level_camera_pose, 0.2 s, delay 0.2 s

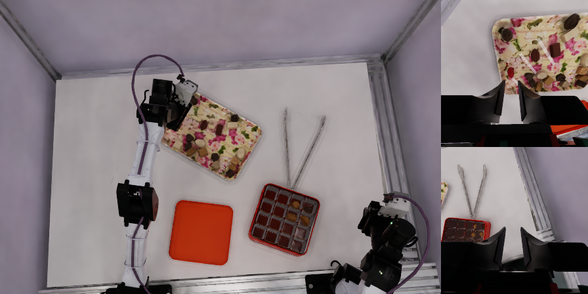R 434 1261 189, 19 57 80, 97 0 -23, 37. L -141 1379 507, 28 88 38, 82 -2 -57, 33. Camera 1455, 0 96 29, 100 0 0
R609815297519557580597500477037 L465845377528588538582498443033

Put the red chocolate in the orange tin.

R609815297519557580597500477038 L464848377523589539590496457032
